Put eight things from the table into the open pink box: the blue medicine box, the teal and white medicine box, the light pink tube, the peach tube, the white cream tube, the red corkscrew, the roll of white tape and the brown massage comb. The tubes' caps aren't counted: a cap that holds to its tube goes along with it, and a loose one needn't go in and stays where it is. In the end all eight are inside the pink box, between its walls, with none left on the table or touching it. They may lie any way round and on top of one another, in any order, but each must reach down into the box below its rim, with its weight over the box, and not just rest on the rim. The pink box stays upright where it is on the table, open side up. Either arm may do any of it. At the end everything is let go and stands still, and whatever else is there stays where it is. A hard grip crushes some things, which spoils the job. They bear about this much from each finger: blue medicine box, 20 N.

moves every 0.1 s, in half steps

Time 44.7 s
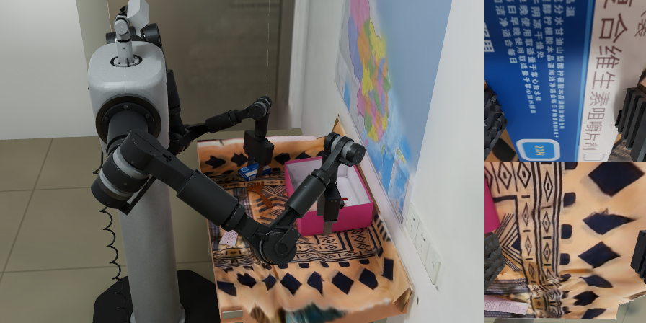C535 R560789580501600501513501401081e516752517 L509829704488599491555499417056e441796716

L500500500500500500492
L500500500500500500495
L500500500500500500495
L500488500500500500506
L500478500
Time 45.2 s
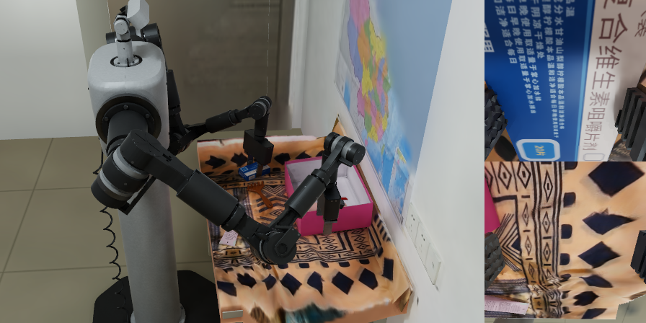C535 R560789580501600501513501401081e516752517 L508829704487599491555500417056e442796716

L500454498
L502434500500498500500e534486519
L507442497500496498500e533488525
L507458505
L502480502
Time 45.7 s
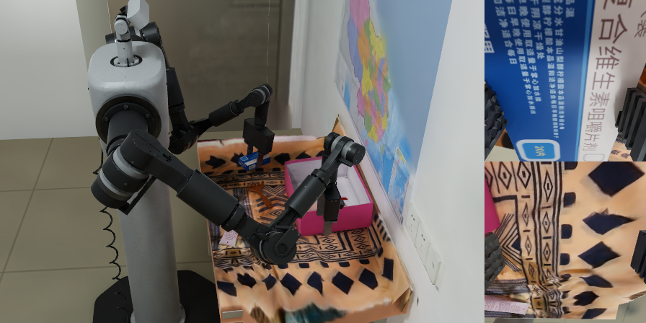C535 R560789580501600501513501401081e516752517 L509817704488599492557500418056e448793718

L502494500
hold
hold
L500480500500496500500
L500462500502494500500
L529438480502488498500
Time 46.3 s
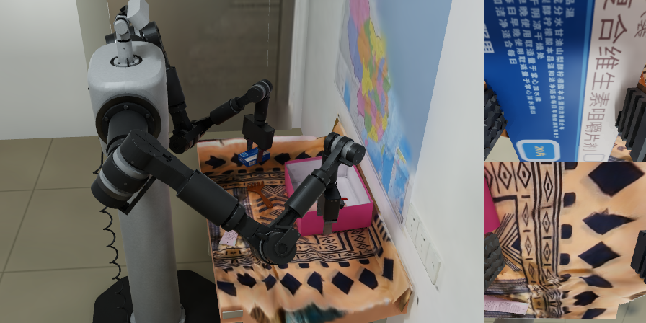C535 R560789580501600501513501401081e516752517 L509811704488599493560502420056e452790717

L556420464502484498500e578450479
L583418445504480499500e592434479
L597426443507476497500
L600428436507474497500
L599428434506474499500
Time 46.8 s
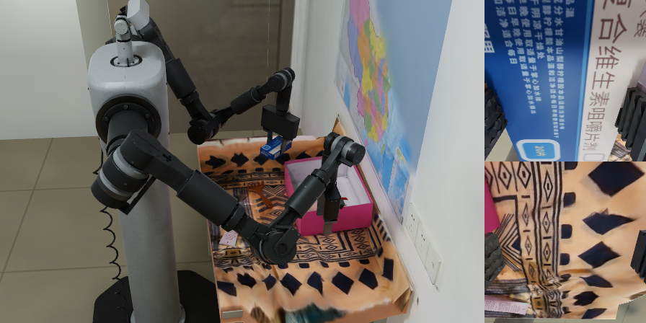C535 R560789580501600501513501401081e516752517 L531793690490599496577505436056e472772708

L597426433507474497500e582402478
L596426435507472497500e583394500
L597428445508472497500
L597428445507472495500
L579476455507476497500
